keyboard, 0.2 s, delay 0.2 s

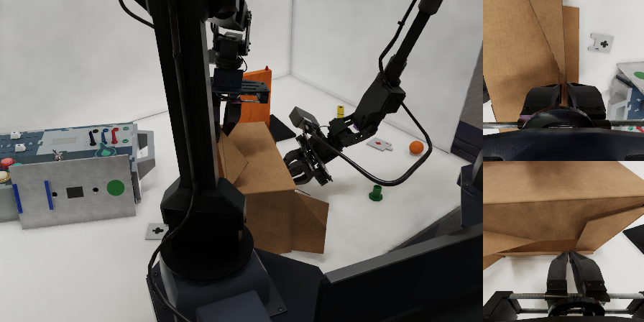R 85 543 734, -80 58 -12, -14 2 99, 0. L -37 399 681, -12 99 -4, -98 -12 -15, 3. Camera 586, 0 56 83, 100 0 0

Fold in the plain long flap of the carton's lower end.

R> s1 L> a1 f1 s1 x3
